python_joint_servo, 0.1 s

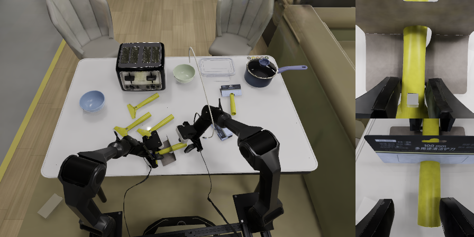R joints 20 118 -79 37 61 -106, 311 -31 54, -21 48 -85, 93 35 -3, 44. L joints -24 103 -45 -63 29 106, 290 88 22, 17 -51 -84, -95 -31 0, 23. Camera -86 27 906, 54 -4 -84, -6 -100 0
right.servo_j([0.352, 2.056, -1.387, 0.643, 1.065, -1.845])
right.gripper.move(0.044)
left.servo_j([-0.426, 1.792, -0.782, -1.095, 0.504, 1.842])
left.gripper.move(0.023)

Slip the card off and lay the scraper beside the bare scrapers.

right.servo_j([0.362, 1.983, -1.313, 0.652, 0.951, -1.615])
left.servo_j([-0.430, 1.793, -0.795, -1.086, 0.521, 1.829])
left.gripper.move(0.000)
